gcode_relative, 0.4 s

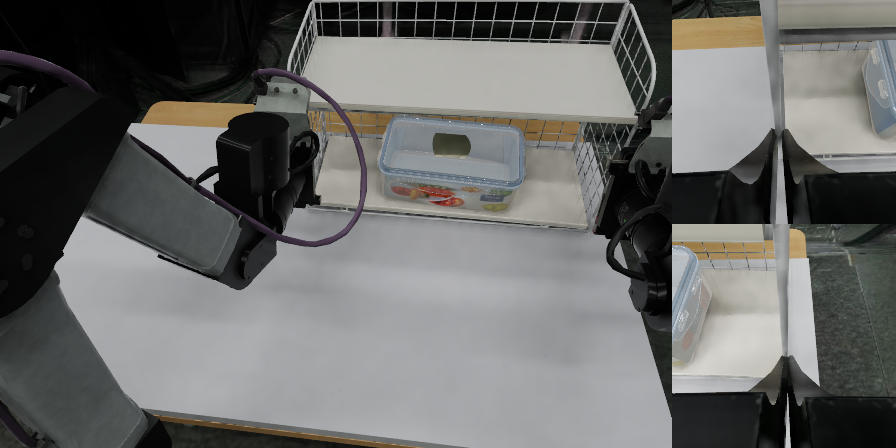R 401 -252 87, 96 -1 -28, -1 -100 1, 0. L 414 144 96, 97 -2 -25, -3 -100 -1, 4. Camera -78 -2 563, 64 14 -76, 14 -99 -6

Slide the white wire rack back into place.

T1 G91 G1 X0.2 Y0.3 Z-0.4
T2 G91 G1 X0.5 Y0.5 Z1.6 A0.2 B-0.3 C0.1 S0.0
